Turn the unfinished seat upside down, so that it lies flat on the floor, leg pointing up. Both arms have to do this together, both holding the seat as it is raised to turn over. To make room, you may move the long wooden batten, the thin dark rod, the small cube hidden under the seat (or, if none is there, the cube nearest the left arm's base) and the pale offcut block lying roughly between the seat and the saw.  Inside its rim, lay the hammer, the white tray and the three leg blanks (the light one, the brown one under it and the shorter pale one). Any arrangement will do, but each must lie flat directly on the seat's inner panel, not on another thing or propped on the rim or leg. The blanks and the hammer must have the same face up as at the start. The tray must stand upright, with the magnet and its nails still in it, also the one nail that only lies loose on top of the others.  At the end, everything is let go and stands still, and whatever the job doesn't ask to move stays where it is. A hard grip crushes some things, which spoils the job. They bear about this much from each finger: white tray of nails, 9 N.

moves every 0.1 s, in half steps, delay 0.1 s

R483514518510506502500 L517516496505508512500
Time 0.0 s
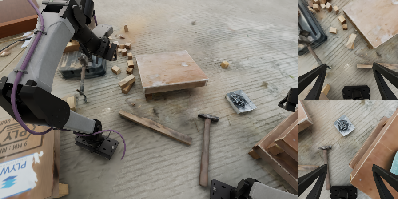C556 R622600307516590540592500461090 L457600374517589543593500463090

R466528537519512507500 L536532495509516523500
R454536552529518509500 L546538491514522533500
R453524562537522509500 L536526495522518536500
R459514570543524511500 L524516502529512540500
R462512575544524513500 L522514503531510541500
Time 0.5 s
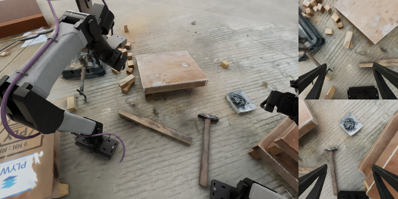C556 R613610312511588545590510458090 L466608371510589544584516448090

R464512577544524515500 L526518504533510539500
R461512579545524518500 L528520503533510539500
R459510578545524520500 L532522502536512538500
R459506578546524520500 L537522501538512537500
R461502581546522522500 L541526500539512535500
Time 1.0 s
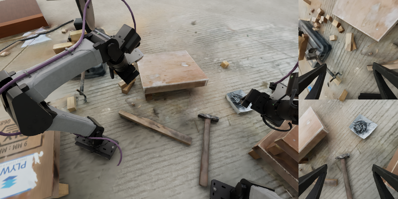C556 R602620323506581558583528452090 L475615368496582556567544440090

R461502581546522524500 L545528501537512532500
R460500583545520526500 L550530505538510530500
R460502583545520528500 L553534503536510528500
R460506585542520529500 L553534501537510526500
R458508584542518531500 L553532501538508522500
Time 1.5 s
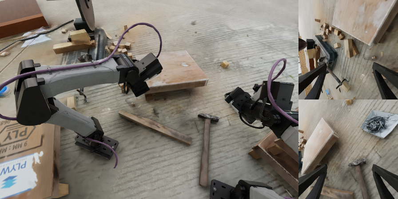C556 R592629333500571571572549451090 L487625364490570571544567441090

R456506584543518534500 L555532502538508520500
R456502584543518536500 L558534500538506520500
R456500584542518537500 L558534500538506520500
R458496586544516538500 L558534500537504518500
R458496584544516540500 L556534500537504518500
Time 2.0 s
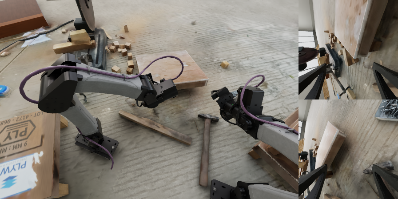C556 R582640345493561579556568453090 L501636362489554583525583450090

R457496582544516540500 L554534499539504518500
R457492582543516542500 L556534500539502518500
R457490580543514542500 L557532502541502517500
R473476559537512532500 L544510507533500508500
R478472554537512532500 L536502513532498506500
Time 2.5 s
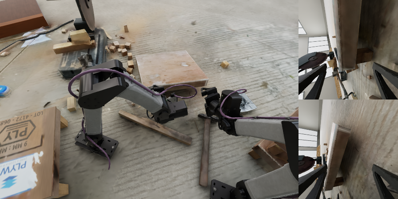C556 R574651356486548586535584458090 L511649360487538592509593463090

R480466553536510530500 L531498516531496508500
R478478552532510529500 L531506516530496512500
R481478543527508523500 L520508511524496512500
R485466544530508522500 L511496507519498507500
R487460542528506519500 L507484504514498502500
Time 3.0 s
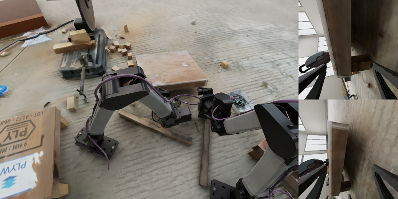C556 R570655362484538591519592465090 L516654362484526595503597475090

R490466539526506519500 L506480501512498501500
R490472532523506516500 L504484501510498502500
R491476529521506516500 L502486500509500504500
R491476529519504515500 L498490500507500506500
R491476529519504515500 L498492500507500506500
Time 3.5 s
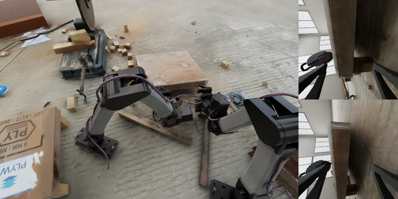C556 R568656366483531594509595471090 L517653363484523596505597478090

R494476525518504511500 L498496500505500505500
R493474519516504508500
R494474515514502503500
R495472513514502503500
R497476512512502501500
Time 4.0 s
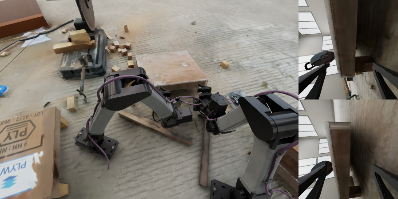C556 R568656368483527595504596473090 L517652363483519597503598481090

R497476512512502501500
R498482510510502501500
R499488506506502500500
R501496502
hold
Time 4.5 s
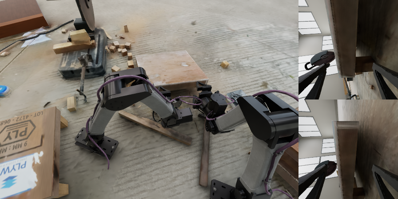C556 R567653370484522596503598479090 L517652363483519597503598481090

hold
hold
hold
R498502510 L500500508
R497502520 L498500518
R495502530 L495498528
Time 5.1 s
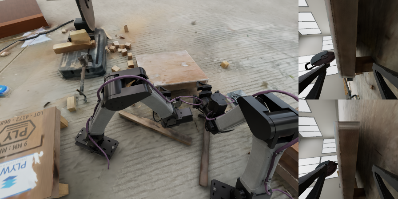C556 R567652371484520597503598480090 L518652363484519597502598481090

R492508531 L489498534
R493516529492500498500 L490492541
R493520527492500500500 L496486540500502494500
R494522525492500500500 L501486537498504491500
R495524521492500500500 L504488532499504489500
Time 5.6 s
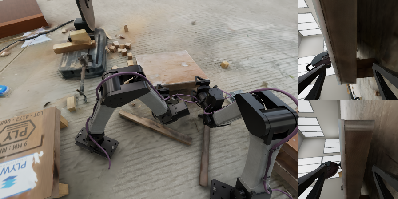C556 R566650378484518597503598482090 L515653369482518597498598481090

R496522517490500499500 L507490529499504489500
R496518509492500500500 L507490520499504489500
R496516509492500500500 L504492517498504491500
R497518512492500500500 L501494519498504491500
R496520516492500500500 L498496522498502491500
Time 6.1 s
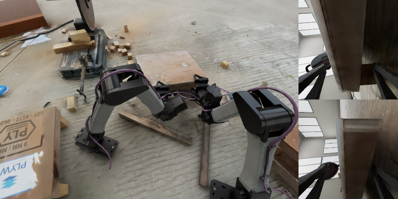C556 R566651382484518597503598482090 L515653373483518597499598482090

R497520514492500500500 L497496522498502491500
R496518507492500500500 L498498516496502491500
R498518501492500500500 L500500508496504493500
R499516498494500500500 L501500504498504493500
R499516498494500500500 L501500504498504493500
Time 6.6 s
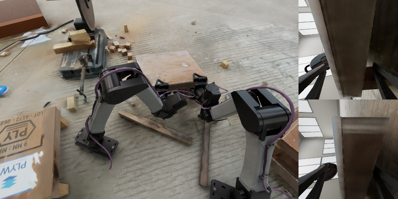C556 R565652384485519597503598481090 L515652375482518597500598481090

R499516498494500500500 L499500504498504493500
R499514498494500500500 L497500503498504493500
R499512498 L499498504497502495500
R499508498 L501492504500502494500
R498504500 L503490503
